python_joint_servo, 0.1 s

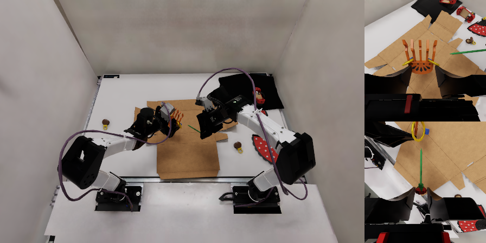R joints 33 84 71 -52 -23 0, 226 -80 173, 12 54 -84, 65 -68 -34, 31. L joints -30 81 33 25 13 5, 320 70 127, 66 -66 -37, -71 -71 0, 70. Camera -209 2 946, 54 2 -84, 1 -100 -2
right.servo_j([0.574, 1.469, 1.247, -0.911, -0.402, -0.008])
right.gripper.move(0.031)
left.servo_j([-0.530, 1.415, 0.583, 0.436, 0.229, 0.085])
left.gripper.move(0.070)

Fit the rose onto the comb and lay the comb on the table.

right.servo_j([0.592, 1.491, 1.273, -0.857, -0.371, -0.005])
right.gripper.move(0.000)
left.servo_j([-0.540, 1.426, 0.584, 0.477, 0.199, 0.080])
left.gripper.move(0.028)
